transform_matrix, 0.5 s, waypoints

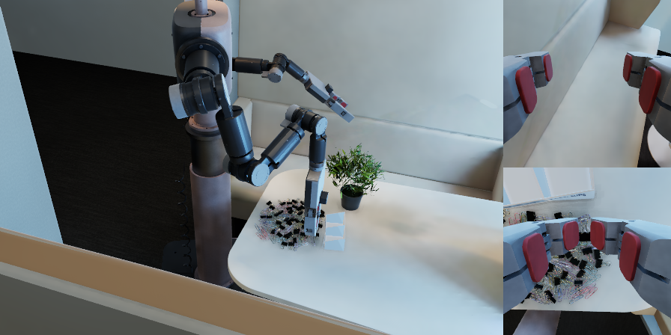R 348 -345 58, 0 -1 -100, -35 -94 1, 17. L 626 415 101, 76 1 -65, 0 -100 -2, 105. Base. Camera 62 -1721 1276, 5 82 -56, 100 -6 0
right matrix: 0.936 -0.353 0.005 0.348 -0.353 -0.936 -0.015 -0.345 0.010 0.012 -1.000 0.058; gripper: 0.017
left matrix: 0.645 -0.003 0.764 0.626 -0.017 -1.000 0.011 0.415 0.764 -0.020 -0.645 0.101; gripper: 0.105
base: 0.000 0.000 0.000

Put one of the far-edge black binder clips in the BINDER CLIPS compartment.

right matrix: 0.955 -0.246 0.163 0.420 -0.243 -0.969 -0.041 -0.283 0.168 0.000 -0.986 0.058; gripper: 0.016
left matrix: 0.643 0.000 0.766 0.626 -0.013 -1.000 0.011 0.414 0.765 -0.017 -0.643 0.101
base: 0.000 0.000 -0.001
